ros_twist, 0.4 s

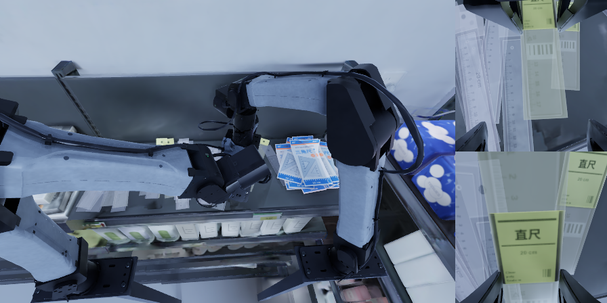R 297 -82 75, -5 -1 -100, -33 -94 2, 40. L 197 -39 106, 57 -20 -80, -34 -94 -1, 74. Camera -89 -1 573, 64 -6 -77, -6 -100 3

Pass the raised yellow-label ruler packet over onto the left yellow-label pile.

right_twist: {linear: {x: 0.001, y: 0.000, z: 0.001}, angular: {x: 0.00, y: 0.00, z: 0.00}}
right_gripper: {position: 0.033}
left_twist: {linear: {x: 0.000, y: 0.000, z: 0.000}, angular: {x: 0.00, y: 0.00, z: 0.00}}
left_gripper: {position: 0.074}
